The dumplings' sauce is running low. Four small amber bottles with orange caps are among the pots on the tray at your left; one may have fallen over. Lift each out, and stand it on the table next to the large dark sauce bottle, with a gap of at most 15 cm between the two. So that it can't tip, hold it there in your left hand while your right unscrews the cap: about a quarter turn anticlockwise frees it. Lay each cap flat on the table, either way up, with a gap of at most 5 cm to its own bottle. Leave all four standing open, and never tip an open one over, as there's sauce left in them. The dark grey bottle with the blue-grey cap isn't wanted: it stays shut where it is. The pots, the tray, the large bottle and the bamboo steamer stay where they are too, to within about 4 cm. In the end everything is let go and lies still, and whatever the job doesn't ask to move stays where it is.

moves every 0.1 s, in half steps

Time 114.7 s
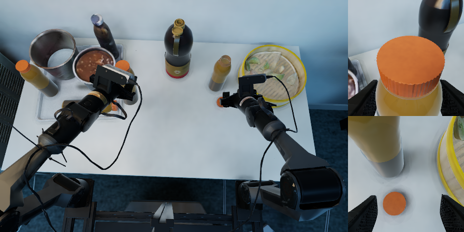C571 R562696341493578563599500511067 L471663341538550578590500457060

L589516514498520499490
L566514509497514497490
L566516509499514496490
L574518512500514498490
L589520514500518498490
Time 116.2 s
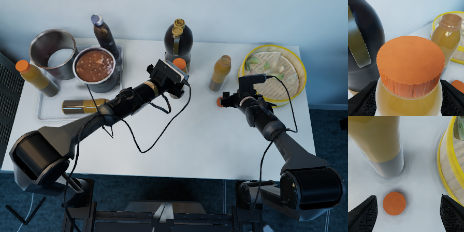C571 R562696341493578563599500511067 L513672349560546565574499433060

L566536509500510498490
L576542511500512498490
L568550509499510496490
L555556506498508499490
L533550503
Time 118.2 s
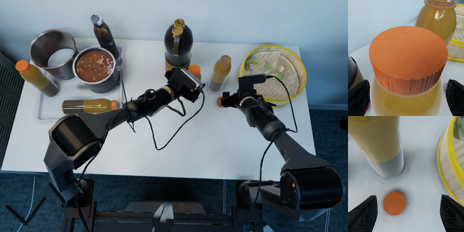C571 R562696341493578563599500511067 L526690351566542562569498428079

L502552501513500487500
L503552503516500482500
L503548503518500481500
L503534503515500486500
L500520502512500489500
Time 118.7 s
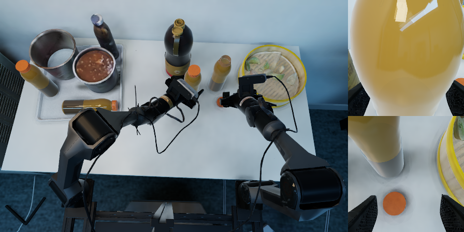C571 R562696341493578563599500511067 L527699351570531565569498427079

R486474503 L500508502508500492500
R470448505498500499500 L500504502507500494500
R470448505 L500504502
R466444502
R463442498496500499500
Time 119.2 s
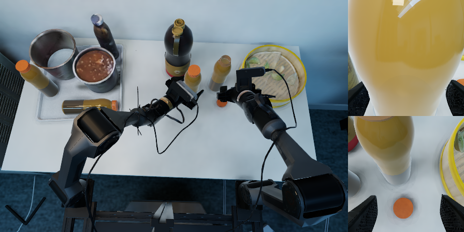C571 R557686342494578562599500510067 L527701351570528565568498427079

R457432500
R467448497
R465450498498502499500
R458446497498504499500
R451436499498506500500
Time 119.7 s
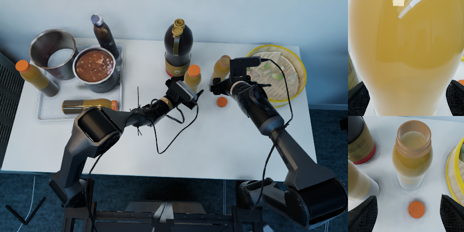C571 R549673343494578562600500509067 L527701352570527566568499427079

R463452498
R457460502500508500500
R446464504498510499500
R434460507498514500500
R452474505498510499500
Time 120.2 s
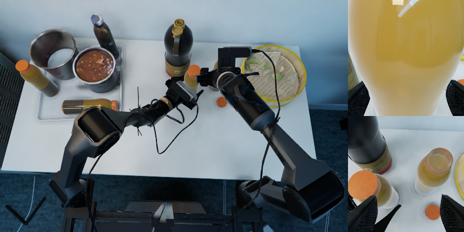C571 R538662344496577563600503503067 L527701351571527566568499427079

R455492508497514497500
R456504512497518495500
R454508515499520496500
R458508514499518496500
R468506512499516496500
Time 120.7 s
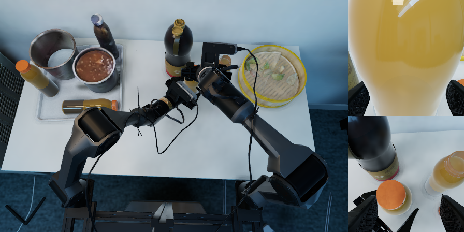C571 R528660346504578563600503491067 L527701351570527566568499427079

R475506508499512496500
R483512506499512494500 L500500500500500500460
R485516506499514494500 L500500500500500500460
R487518505499516494500 L500500500500500500460
R487518505501516494500 L500500498500500500461
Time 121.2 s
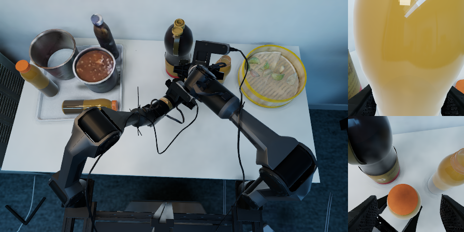C571 R525661348510578562599502483067 L527701352570527566569499427060

R487518505500516492500 L500500498500500500461
R489516505500512492500 L500500498500500500461
R495512503499508494500
R499508502499504494500
R500506500
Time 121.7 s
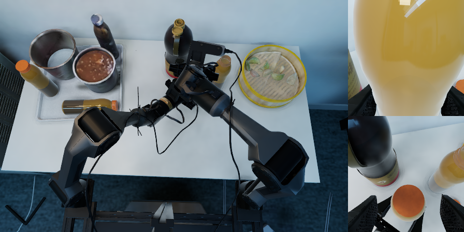C571 R523662348514577562597501477067 L527701352570526566569499427060

R498508500
R500510500
R498508500
hold
hold
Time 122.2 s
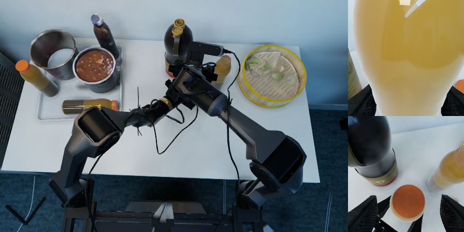C571 R523663348516577561597498477067 L527701351570526566569499427060

hold
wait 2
R503516503500508500500
R504532507500516502500
R504540507500518502500
R504540507500518500500
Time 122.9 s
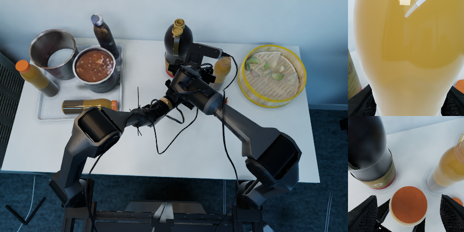C571 R523667350520577561595500469067 L527701351570526566569499427060

R503532503500512498500
R504524501500508498500
R504514499500504498460
R505510497498502499460
R503508497498502499460
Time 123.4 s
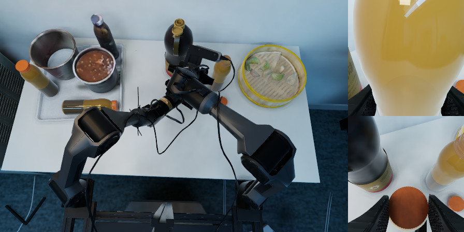C571 R523670351524577560593499464041 L527701352570526566569499427060

R501508498498500499470
R500508498498500500470
R500508498498500500470
R500506498498486500490
R500506498498474500490
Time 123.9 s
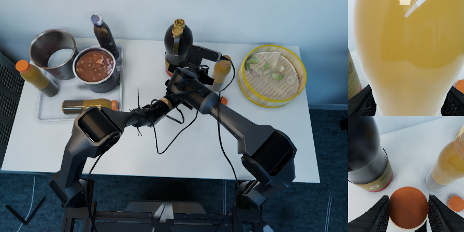C571 R523670350522576560594499466041 L527701351570526566569499427060

R497508497498458499490
R497506497498450499490
R497506497498448499490
R497506497498446499490
R497506497498448499490
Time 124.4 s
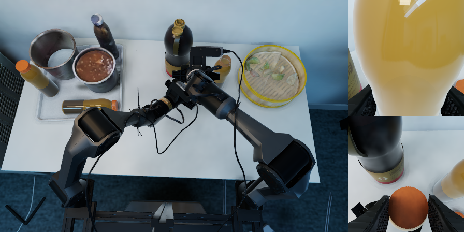C571 R523670350502577564600499498041 L527701351570526566569499427060

R497506497498446500490
R499506496498448500490
R499506496498450500490
R499506496498454500490
R499506494500458500490
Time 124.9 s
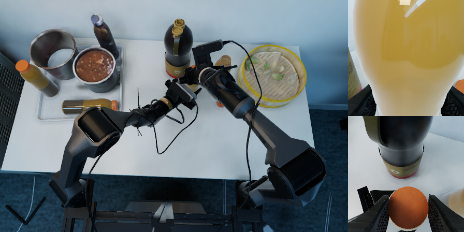C571 R523670350480577560595499532041 L527701351570526566569499427060

R499508494500460500490
R499506494500460500490
R501506496498460500490
R501508494498460500490
R501506494498460500490
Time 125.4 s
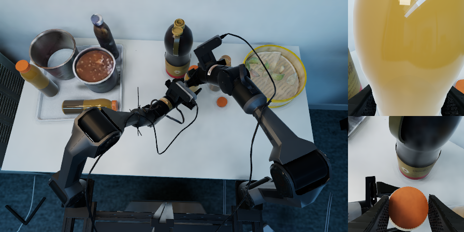C571 R523670349464577553582499557041 L527701351570526566569499427060

R499508494498458500490
R499506494498454500490
R499506494496450499490
R499508494496448499490
R499506494498448500490
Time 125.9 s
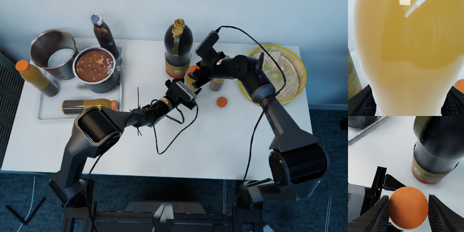C571 R523670349449577538559499581041 L527701351570526566569499427060

R499506494498448500490
R501506494498448500490
R501508494496452501490
R501508494496454501490
R501492496499472502490
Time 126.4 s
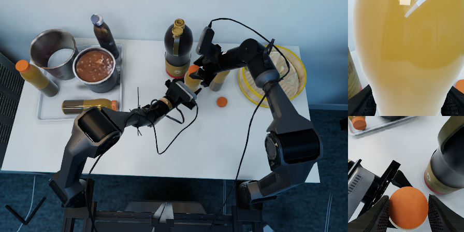C571 R523669349440577520530500595041 L527701351570526566569499427060

R501480498499486502490
R501462498
R502444500499500504490
R502454500
R504470499
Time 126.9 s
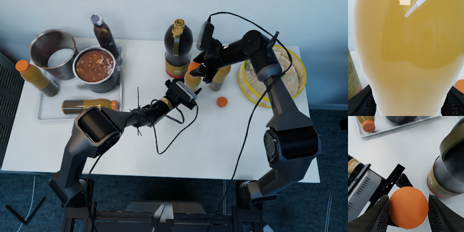C571 R523665348438577515526502596041 L527701351570526566569499427060

R504482501
R504484501
R505482503
R505482503
R502484501
R500488500
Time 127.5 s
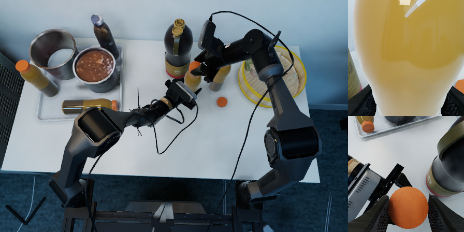C571 R524664349438577516527501596041 L527701351570526566569499427060

R500490498
R500494498
R498496500
hold
hold
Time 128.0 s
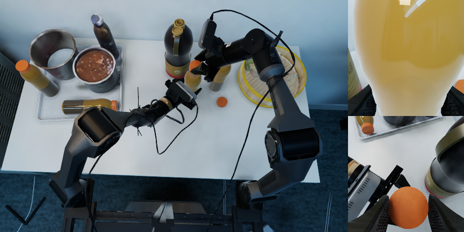C571 R524662349438576517527501596041 L527701351570526566569499427060

hold
hold
R506496488499512496490 L500500500500500500533
R513492478499526494490 L500500500500500500533
R521492468500538492490 L484492485500500500527
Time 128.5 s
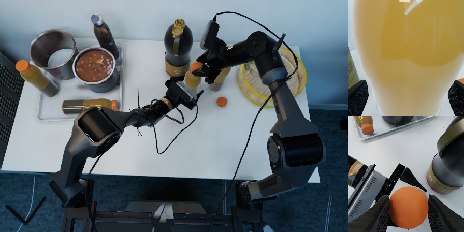C571 R525661346440577520535502594041 L526701351570528566569499427087

R525498467504546489490 L468484468500500498508
R522508470504544489490 L447474457501504498500
R521514475504540491490 L439462457503508497500
R519518477504536493490 L437458457503510497500
R520528481504534493490 L426460472503508497500
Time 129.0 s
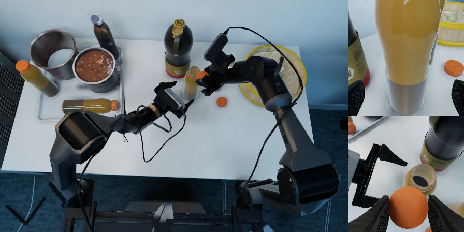C571 R529662337453581536561500579041 L514698341572531562565500424092

R519534483507534494490 L422464481501508496500
R517540486507534494490 L417466486501508496500
R513528493507524494490 L445472492501506496500
R510540498509522494490 L443472495501504496500
R510554500511522493490 L435472494
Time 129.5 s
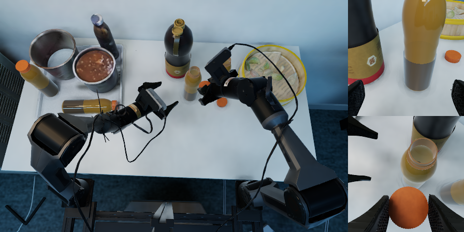C571 R531669333463582544574498568041 L501695339574533559562500422092

R510570498513526493490 L419472496501498494500
R507550503511518495490 L444478497501498494500
R503552505514512497490 L444476498501496494500
R502560508516508496490 L434476499499494494500
R502576508515508494490 L420474500499492494500
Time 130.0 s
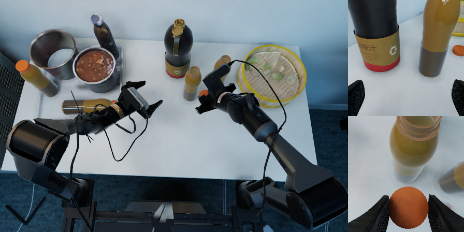C571 R533682332472581552582492557041 L486692339572533561565499424092

R497558507513504495490 L442478499499494494500
R494564508509498496490 L442478499501492494500
R491574506510494498490 L432478499501490494500
R491588504508492500490 L418476500501486494500
R490564500506492501490 L442480499501490494500
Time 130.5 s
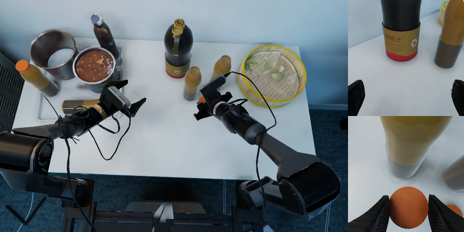C571 R534697332475580555583488555041 L471689339567534566570498429092

R488560501503488505490 L442480499501490494500
R485564499502486510490 L434478499500486492500
R487578497499484513490 L418476500500482492500
R489556496497488513490 L444480498501488494500
R486546493495488513490 L444482497501488494500
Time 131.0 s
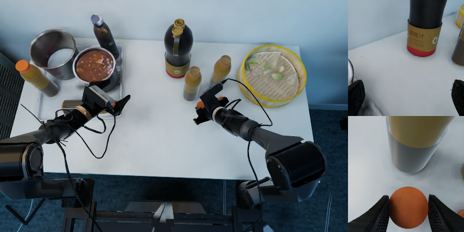C571 R533709332468578554580492559041 L458687339561534572577497436092

R486544491495490513490 L436480496503484493500
R488550491493490514490 L420478498503480493500
R490538490494490510490 L444482498503486495500
R490526490497492507490 L444482497501486496500
R490520490499494504490 L435480494501484496500
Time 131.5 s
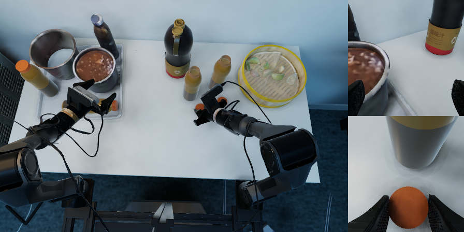C571 R533715332463578550579499561041 L444685339552534579584497446092

R491520490501494504490 L419478494501478494500
R492516492500494502490 L445484494503484493500
R492514492500494502490 L445484494503484495500
R492512492 L437480492503482495500
R492514492 L420478492503478495500
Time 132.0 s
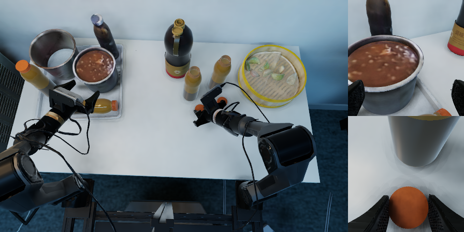C571 R533717332463578550579499561041 L429683339539534585591497459092

R492512492 L445482494503486495500
R492510492499496502522 L445480494503486495500
R492508492499496502522 L435474494503482497500
R492508492499496504517 L418470492505478497500
R492508492 L441476495505484497500
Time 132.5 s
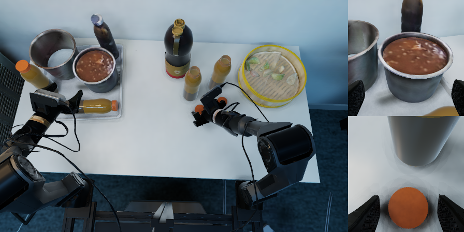C571 R532718332462578550579499561062 L415681337527534590596496472092

R494498491499496502506 L441478493504486499495
R494486493500496502506 L434474491504484499495
R497478495 L419472488504480499500
R499480496 L445476492505486497500
R495472495501500496500 L444476490503486497500
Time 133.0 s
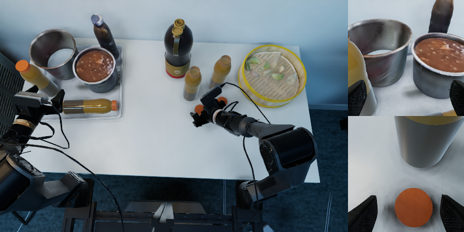C571 R532715331461578549579501562067 L402678335516535593599497484087

R488462494504502493500 L435474486504484499500
R482452494506504492500 L420472483504480499500
R483460498505502495500 L442476489504486499500
R470454493 L446478488503488497500
R458448487 L443480486503488497500
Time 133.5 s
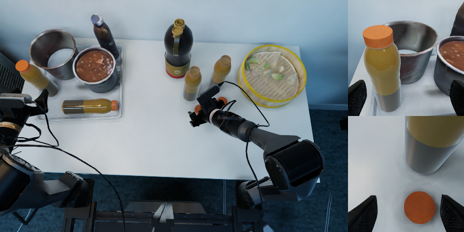C571 R528708329465578551580497559067 L389675332504534594600499496087

R453446484 L441482485503486497500
R465456490 L454486488503490495500
R471462490502498501500 L476490493503496495500
R475466489 L489494498
R477468491499498502500 L498496500
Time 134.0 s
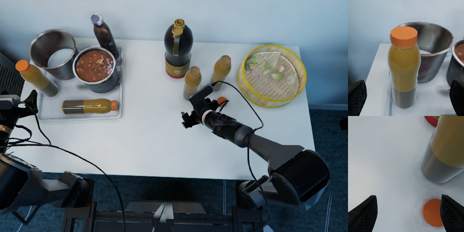C571 R522702327465578552581497559067 L382674330499535594600499501087

R478470493 L499496502
R480474494499494502500 L499494502
R482476494499494502500 L499494502
R482478494500494502500 L498494500
R482476492
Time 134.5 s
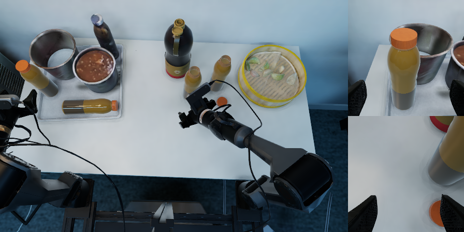C571 R519699325464579550580499560067 L382673330500533594600498501087

R482478494501496504500
R485480497
R489484498
R492486500
R494488499
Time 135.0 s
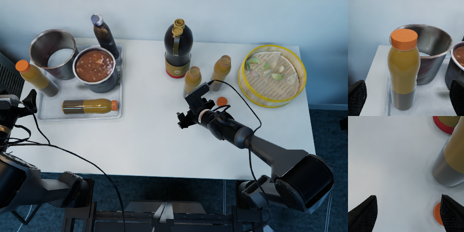C571 R518698324462579549580501560067 L382673330500533594600497501087

R494488499
R494488499
R494490501
R496494501
hold
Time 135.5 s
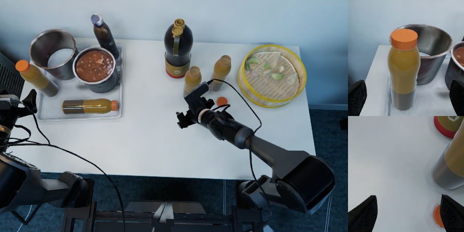C571 R517696325462578550579500561067 L382673330500533594600497501087

hold
hold
L499524521
L497546540
L496544538
L493550541
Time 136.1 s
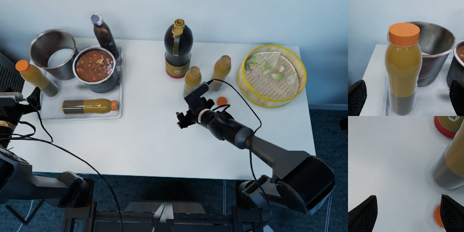C571 R517696324462578550579500561067 L382678335502532595600496500087

L492558547
L494568555
L493548541497496505500
L493548541497496505500
L492552547
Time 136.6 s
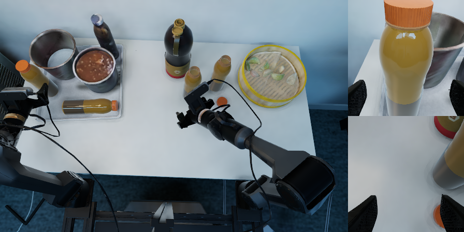C571 R517696324462578550579500561067 L381690344501533594600496501087

L495558550
L496554546
L497546542
L497532531
L499518523
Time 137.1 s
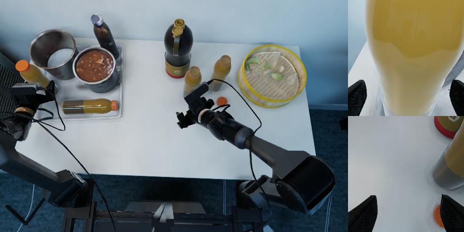C571 R517696324462578550579500561067 L380701352500535594600496502087

L502508516
L503504512
L504502509502502501460
L505498505502502501460
L505496505502500501460
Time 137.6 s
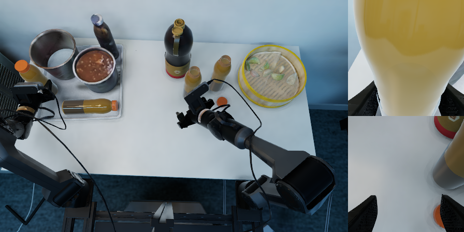C571 R517696324462578550579500561067 L380702354500535594600496502058

L505496503503500503463
L505496503502500501463
L504496501500502502463
L504460501
L504426501
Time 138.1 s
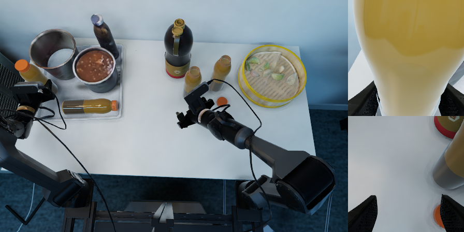C571 R517696324462578550579500561067 L380701354499536593600497502058

L502430501
L501448504
L497470505
L495478503
L495476505505500503490
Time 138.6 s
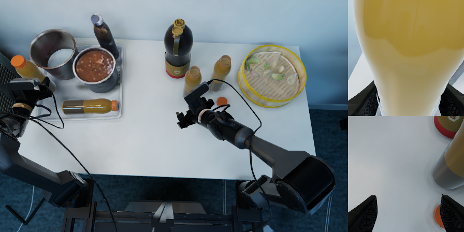C571 R517696324462578550579500561067 L381695354500537593600496501058

L497478505505500503490
L497486503
L498492500
hold
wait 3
L515482484499492502490
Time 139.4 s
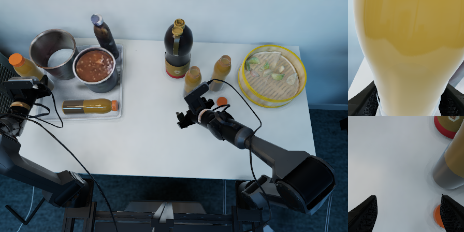C571 R517696324462578550579500561067 L380693354499535594600498501058

L531464466497482503490
L549460456496482501490
L561466455498486499490
L566474456498490499490
L544488469498492499490
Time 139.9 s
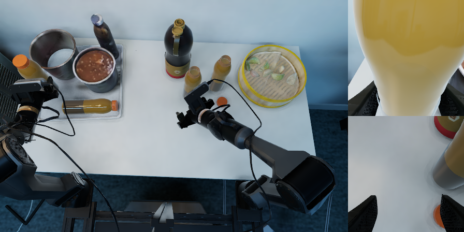C571 R517696324462578550579500561067 L392683346491535593600500509058

L547494471498496499490
L557496470498500499490
L574496464500504498490
L553500473
L554502477498506500490
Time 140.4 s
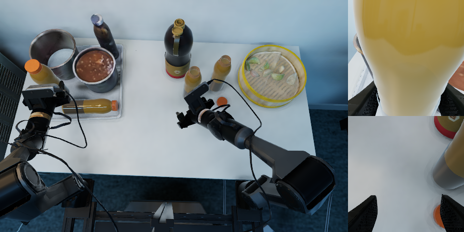C571 R517696324462578550579500561067 L404680341493534594600499507058

L562504475498510500490
L578504472498514500490
L557508479498510500490
L558508483498512500490
L566510483500516500490
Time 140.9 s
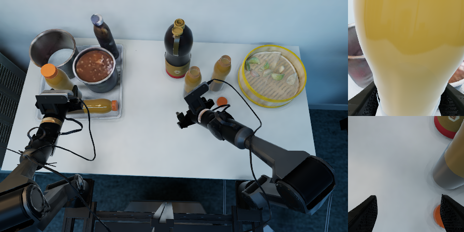C571 R517696324462578550579500561067 L417679337502533594600499498058

L581510479500522500490
L558510485498516500490
L561508490500518500490
L569508494498522499490
L583510493498526500490
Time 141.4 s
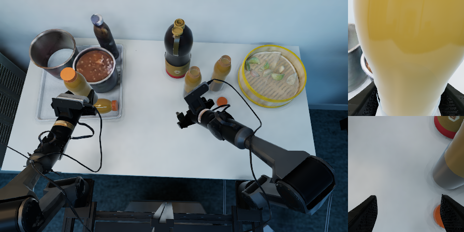C571 R517696324462578550579500561067 L432680335518532593598499482058

L560510494498520500490
L561512498498520500490
L568516503498522500490
L584516507498528499490
L561508508500520500490
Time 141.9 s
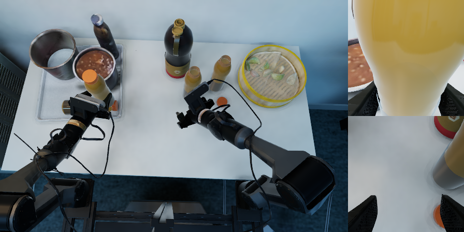C571 R517696324462578550579500561067 L447682334533533588594499465058

L562508512500518498490
L571514514500518498490
L582520518500522498490
L561514515500516500490
R489482507 L559518515500514500490
